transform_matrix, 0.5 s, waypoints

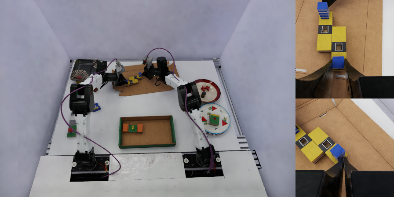R 589 12 49, 45 82 -35, 88 -48 0, 0. L 527 129 47, 25 -88 -40, -96 -28 1, 18. Camera -158 4 953, 51 -2 -86, -3 -100 1
right matrix: 0.169 0.876 0.452 0.589 0.302 -0.483 0.822 0.012 0.938 -0.002 -0.346 0.049; gripper: 0.000
left matrix: 0.120 -0.960 0.255 0.527 -0.384 -0.281 -0.879 0.129 0.915 0.008 -0.403 0.047; gripper: 0.018

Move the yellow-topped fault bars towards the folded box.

right matrix: 0.176 0.877 0.447 0.583 0.308 -0.480 0.821 0.031 0.935 -0.007 -0.355 0.052
left matrix: 0.114 -0.960 0.256 0.531 -0.384 -0.280 -0.880 0.118 0.916 0.002 -0.400 0.048; gripper: 0.000
